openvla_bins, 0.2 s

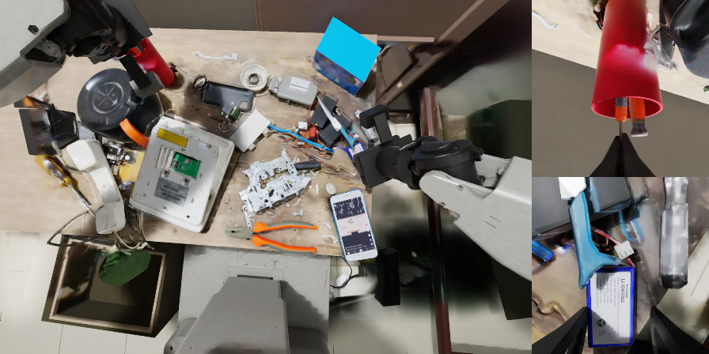R 225 -43 491, -6 -17 98, 91 -41 -2, 49. L -255 -264 395, -25 -47 85, -89 46 0, 2. Camera 514, -4 -10 -99

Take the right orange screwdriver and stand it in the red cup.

126 128 128 128 127 128 143 129 128 131 128 128 128 0
